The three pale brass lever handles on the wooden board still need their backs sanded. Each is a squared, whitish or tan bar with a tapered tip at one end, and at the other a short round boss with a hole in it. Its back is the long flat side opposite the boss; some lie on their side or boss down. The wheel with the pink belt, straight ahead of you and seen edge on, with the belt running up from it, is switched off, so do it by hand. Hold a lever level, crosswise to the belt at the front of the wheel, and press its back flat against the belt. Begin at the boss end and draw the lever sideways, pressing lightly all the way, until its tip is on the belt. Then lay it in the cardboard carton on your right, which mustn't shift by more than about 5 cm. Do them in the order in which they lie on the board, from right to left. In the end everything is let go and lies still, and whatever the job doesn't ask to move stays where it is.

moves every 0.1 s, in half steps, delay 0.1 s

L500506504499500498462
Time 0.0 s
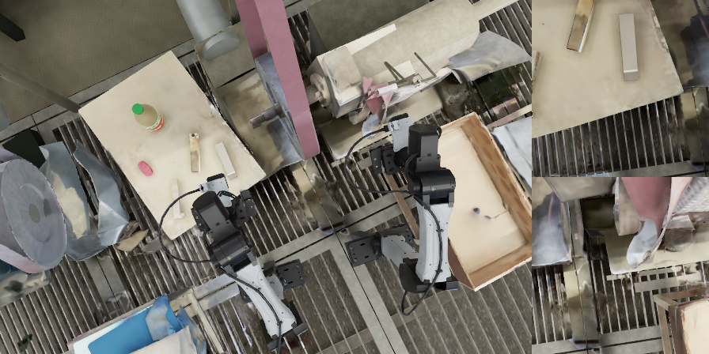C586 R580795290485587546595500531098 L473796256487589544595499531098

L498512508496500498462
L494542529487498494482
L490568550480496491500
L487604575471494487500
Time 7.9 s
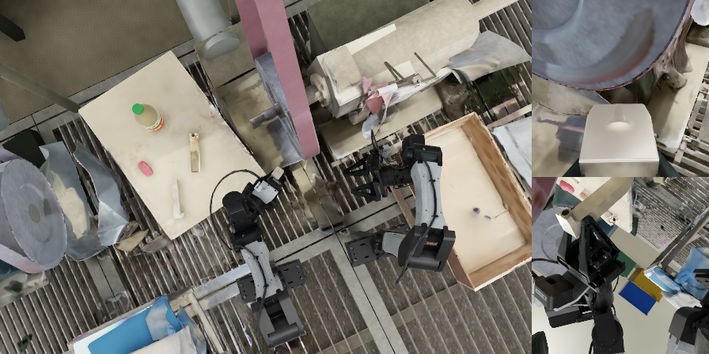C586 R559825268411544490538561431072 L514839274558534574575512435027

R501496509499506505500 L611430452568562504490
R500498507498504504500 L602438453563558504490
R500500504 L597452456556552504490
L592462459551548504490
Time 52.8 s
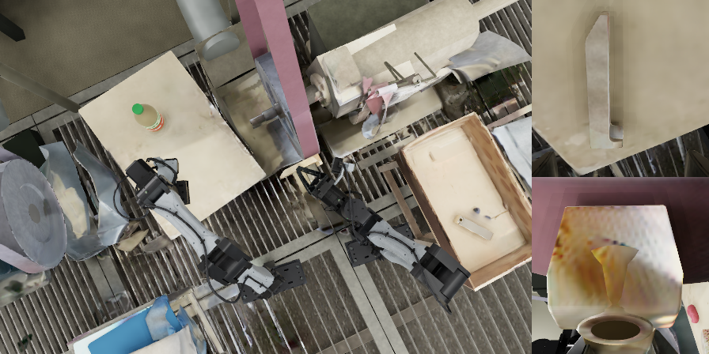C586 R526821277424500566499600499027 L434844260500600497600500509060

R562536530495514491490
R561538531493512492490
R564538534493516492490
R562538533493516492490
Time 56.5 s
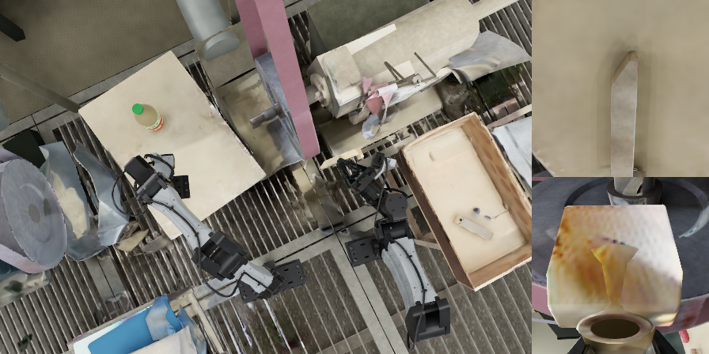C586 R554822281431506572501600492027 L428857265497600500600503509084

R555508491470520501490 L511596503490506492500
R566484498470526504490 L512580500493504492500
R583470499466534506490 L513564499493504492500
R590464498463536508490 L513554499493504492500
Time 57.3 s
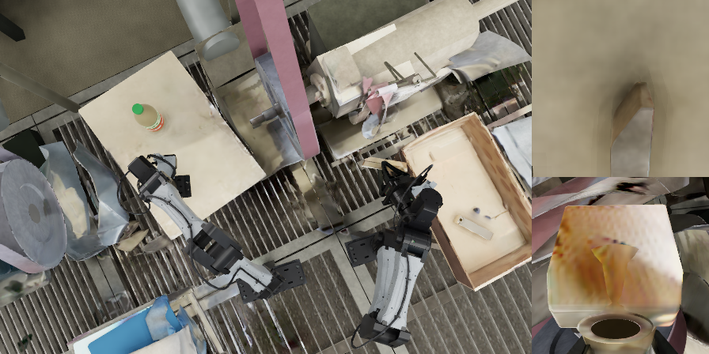C586 R589825279475554580475576440027 L428866265498600500600502509084

R621488507447550525490 L514538501493504492500
R623492508446552527490 L511534498494504494500
R630496507447556532490 L508520502
R631500505445560537490 L504508502
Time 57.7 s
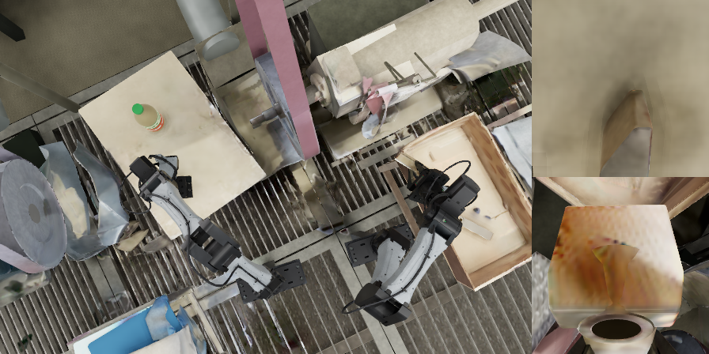C586 R609824279488575565449552431027 L429870265501600497600500508084

R630524504447562541490
R628544503449564544490
R605590500457556542490
R582628500465550539490
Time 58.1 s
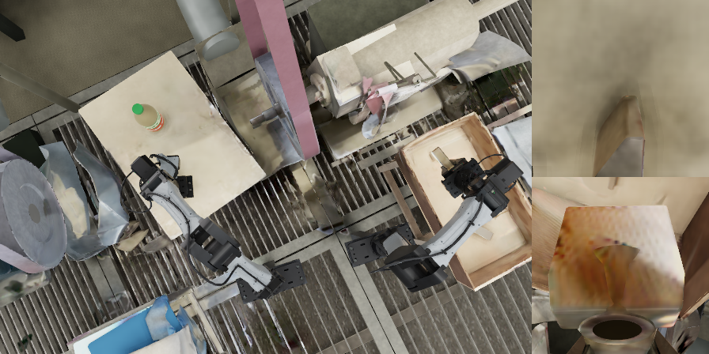C586 R635831280491591540418516445027 L429870265501600497600499507084

R541650499476534530490
R511660496485524525490
R477656486488514526490
R464646482490510527490
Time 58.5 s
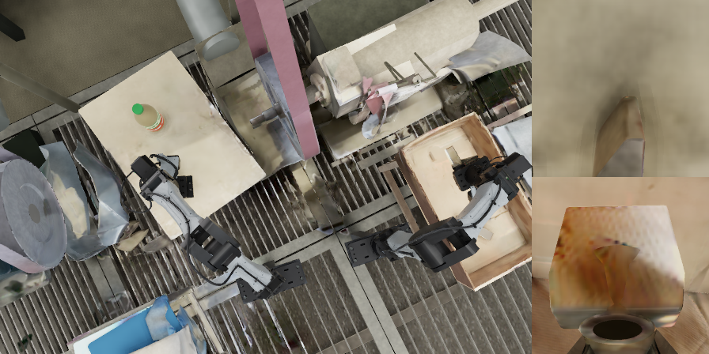C586 R646853282492593535411509455027 L429870265501600497600499507084

R461614481493506523490
R462588483494506522490
R462560483494504522490
R463544485495504519490
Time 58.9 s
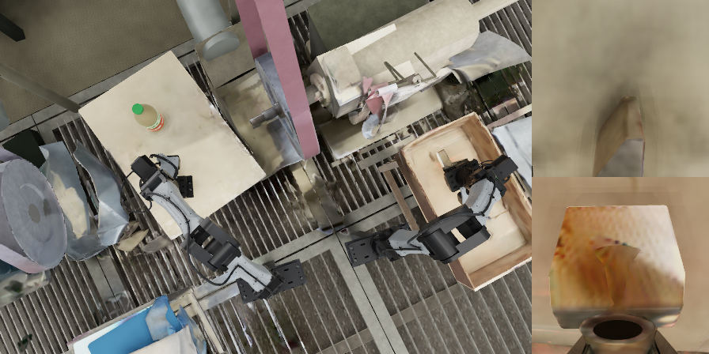C586 R645866281490594533410506456027 L429870265501600497600499507084

R461534486497504518490
R461530486497504518490
R461528486497504518490
R464526487497504518490
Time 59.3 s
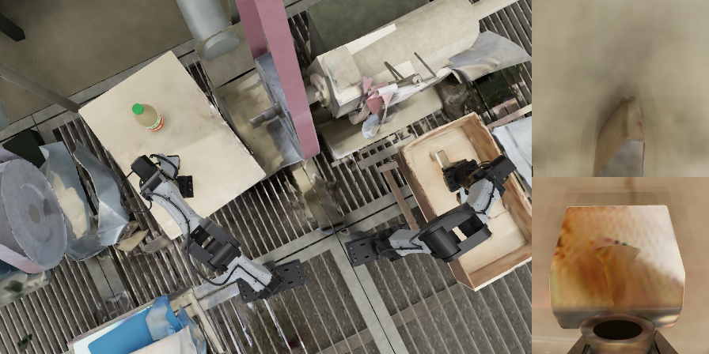C586 R645867281491594533410506457027 L429870265501600497600499507084

R464526487497504518490
R462526488497504518490
R468522489497502518490
R476512495498502513490
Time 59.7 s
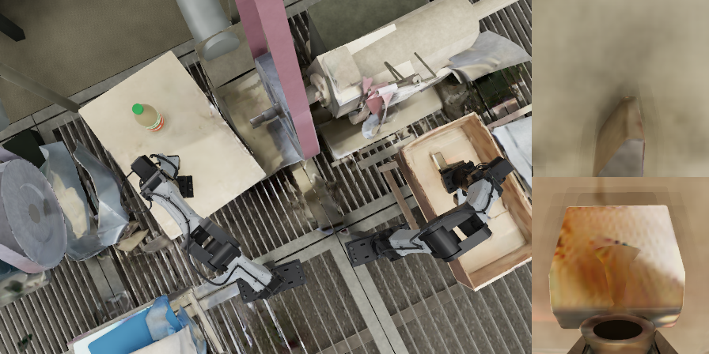C586 R643869279487594531409501458027 L429870265501600497600499507084

R487504501502500508490
R493500500
R495498499
hold
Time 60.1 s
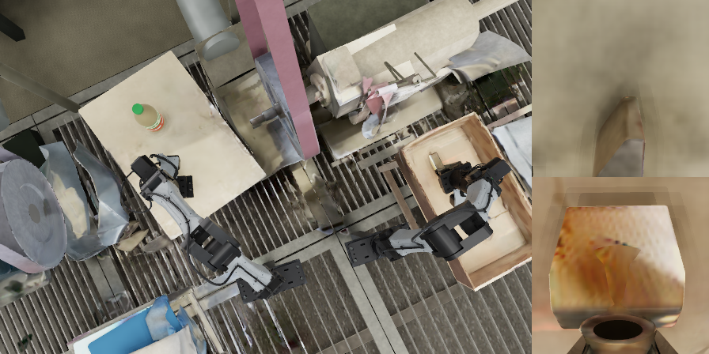C586 R641870280484593533409499458027 L429871265501600497600499507084

hold
hold
hold
R500500500499500498540 L500500500500500500460
R500500500499500498540 L500500500500500500460
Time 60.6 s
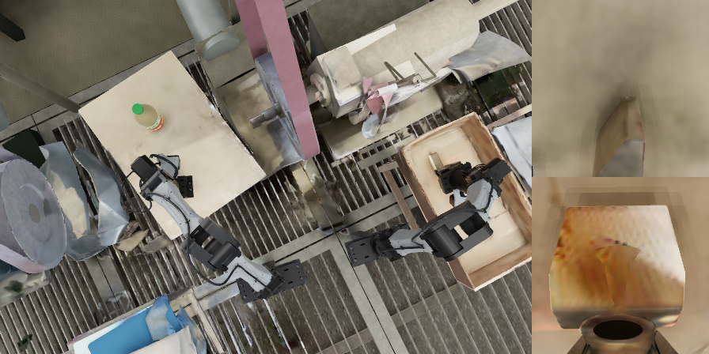C586 R641870280483593533409498458031 L429871265501600497600499507073

R502500499499500498535 L500500500500500500460
R502500499499500498508 L500500500500500500460
L500500500500500500468
L503500501500500500482
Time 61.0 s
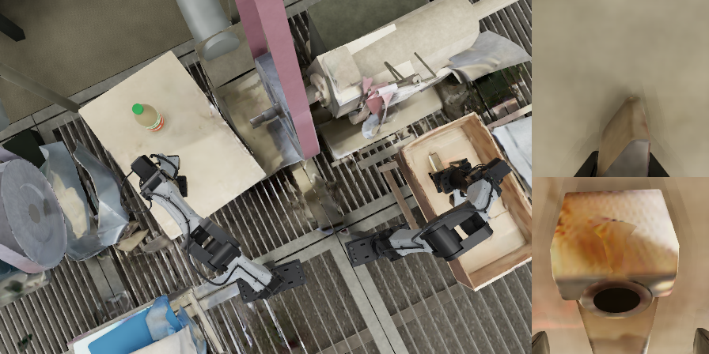C586 R641870280483593533409498458071 L429871265501600497600500507019

L502500499500500500482
L502500499500500500482
R502492499 L502492499
R502484499 L502484499
R503444501 L500456500
R508406502 L499426503
R522356513504498491500 L501402509508496502490
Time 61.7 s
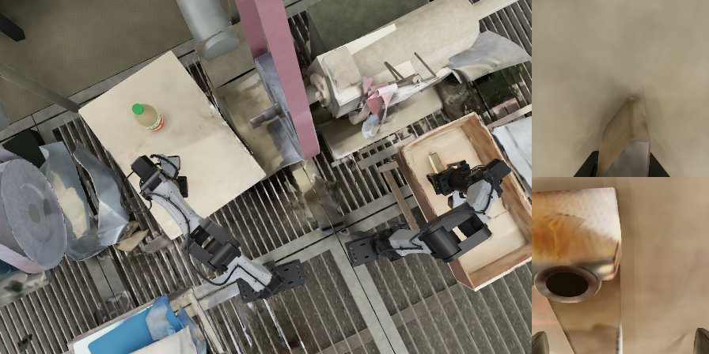C586 R638866278479593530409493458071 L431870264503600495600497507019

R527328519508498486500 L498386520519494508490
R517324513512488481500 L528378523535482505490
R503330505515476479500 L551366528552472502490
R475354497521452473500 L586356528567462491490
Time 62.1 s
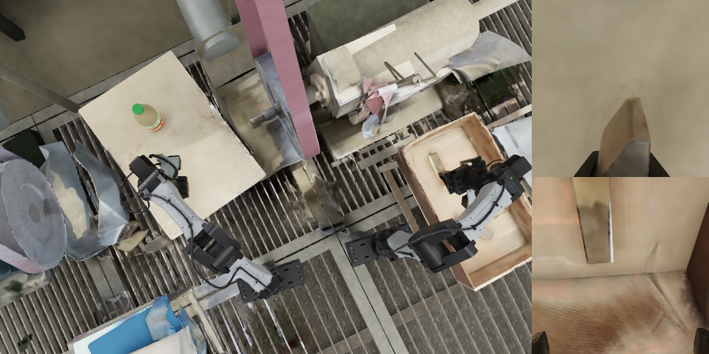C586 R637836277480593531411496455071 L435859264506600503599494512019

R453372491529430466500 L612358528576458478490
R426394488536412462500 L629364528578460463490
R410406493542402461500 L637364530580464455490
R392416499545394462500 L636366533578474447490
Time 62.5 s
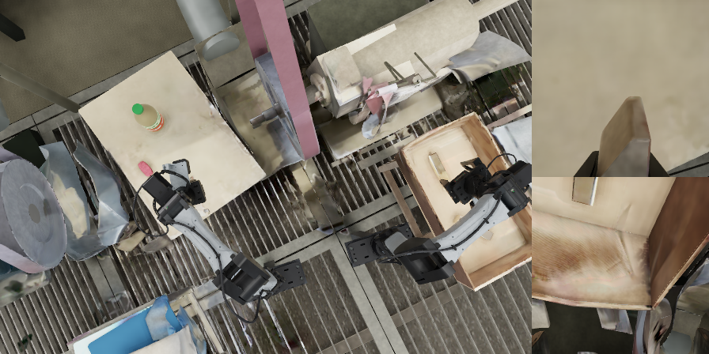C586 R627818272482591537432516428071 L451842267511591539594477526019

R383424500546392463500 L638366532576480443490
R374434500548394467500 L622382529564490448490
R369442499549396469500 L607394523553496452490
R359454498547398474500 L575418516539500463490
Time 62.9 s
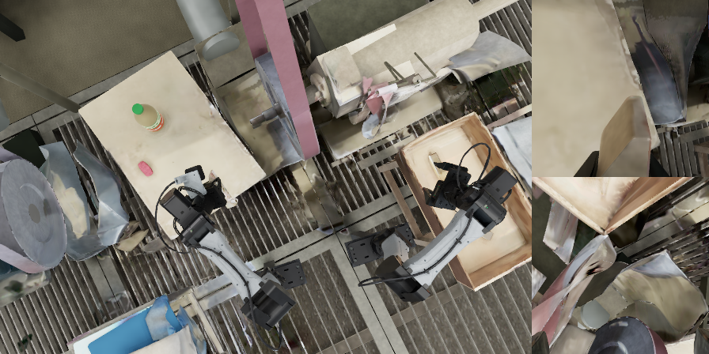C586 R609808271478587545476539411071 L466831270522574564585454524019

R353466495545402478500 L552436509526502473490
R353480495542408484500 L534450506519502482490
R357484494541414487500 L525456503517502490490
R362492491536422490500 L523458503516504492490
